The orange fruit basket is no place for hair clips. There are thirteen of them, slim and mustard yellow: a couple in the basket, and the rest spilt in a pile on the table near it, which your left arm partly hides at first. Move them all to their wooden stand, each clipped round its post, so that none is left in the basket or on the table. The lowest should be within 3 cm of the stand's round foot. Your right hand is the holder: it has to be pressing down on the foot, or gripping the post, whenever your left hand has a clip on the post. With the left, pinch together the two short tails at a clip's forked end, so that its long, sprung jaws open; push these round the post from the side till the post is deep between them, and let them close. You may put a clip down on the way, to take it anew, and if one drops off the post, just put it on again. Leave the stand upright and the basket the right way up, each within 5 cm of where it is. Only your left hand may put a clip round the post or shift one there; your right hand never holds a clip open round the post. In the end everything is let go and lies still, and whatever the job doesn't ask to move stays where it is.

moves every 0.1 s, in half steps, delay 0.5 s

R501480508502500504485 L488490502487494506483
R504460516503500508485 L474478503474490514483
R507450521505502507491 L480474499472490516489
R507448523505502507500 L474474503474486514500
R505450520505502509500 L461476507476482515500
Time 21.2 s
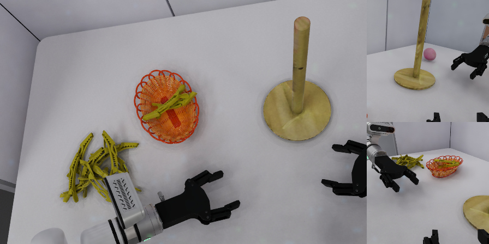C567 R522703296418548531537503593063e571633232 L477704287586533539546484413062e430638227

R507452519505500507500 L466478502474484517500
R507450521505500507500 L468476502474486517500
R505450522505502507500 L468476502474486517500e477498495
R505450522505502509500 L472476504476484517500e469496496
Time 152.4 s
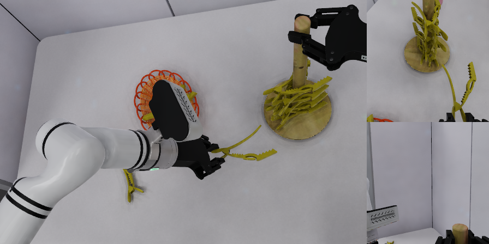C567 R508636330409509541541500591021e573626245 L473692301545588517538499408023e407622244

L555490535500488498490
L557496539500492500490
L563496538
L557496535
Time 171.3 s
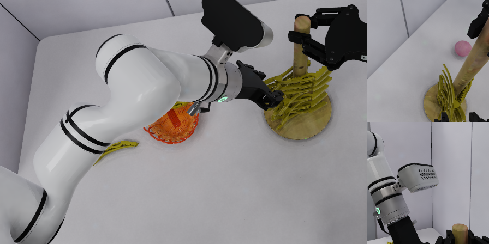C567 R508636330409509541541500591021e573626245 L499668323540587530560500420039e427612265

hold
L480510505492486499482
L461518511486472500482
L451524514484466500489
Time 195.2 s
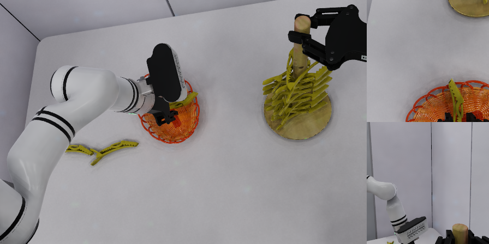C567 R508636330409509541541500591021e573626245 L447710334516595527514524404028e420610264

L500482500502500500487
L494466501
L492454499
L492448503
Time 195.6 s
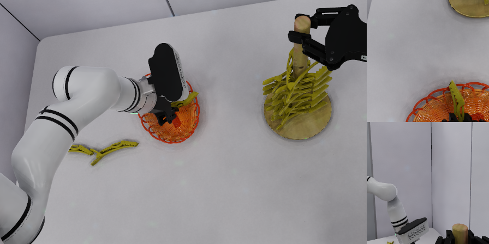C567 R508636330409509541541500591021e573626245 L447710334516595526515524404015e421610265

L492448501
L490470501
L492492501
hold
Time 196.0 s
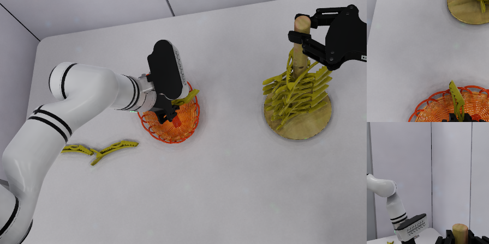C567 R508636330409509541541500591021e573626245 L449705334517595527515525404015e418609264

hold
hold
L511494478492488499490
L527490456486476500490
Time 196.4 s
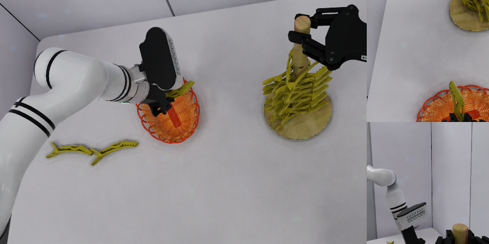C567 R508636330409509541541500591021e573626245 L448697335517595527515525404015e414605264

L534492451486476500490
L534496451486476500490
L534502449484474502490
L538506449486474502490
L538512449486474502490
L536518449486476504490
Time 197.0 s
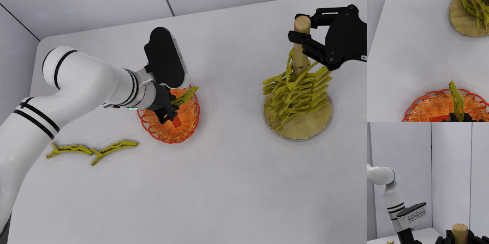C567 R508636330409509541541500591021e573626245 L451696330515596523525519405015e414605264

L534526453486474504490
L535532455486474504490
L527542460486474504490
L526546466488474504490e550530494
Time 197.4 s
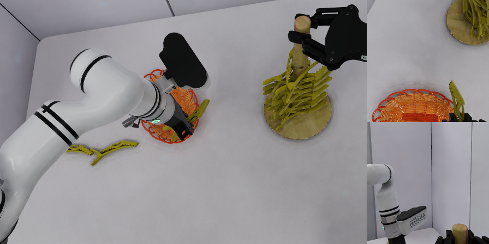C567 R508636330409509541541500591021e573626245 L457696319511598516545509411015e416606265

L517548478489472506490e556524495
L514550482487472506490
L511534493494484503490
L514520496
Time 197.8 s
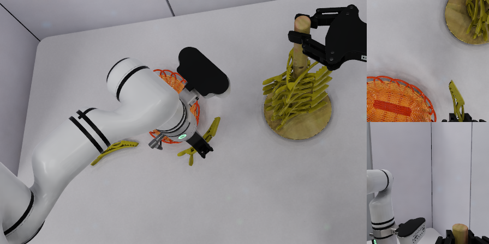C567 R508636330409509541541500591021e573626245 L464703308505600506564501424014e425609266

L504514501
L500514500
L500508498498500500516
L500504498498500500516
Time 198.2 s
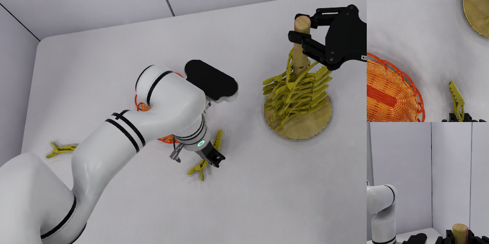C567 R508636330409509541541500591021e573626245 L466712304500600498578499438014e435613266

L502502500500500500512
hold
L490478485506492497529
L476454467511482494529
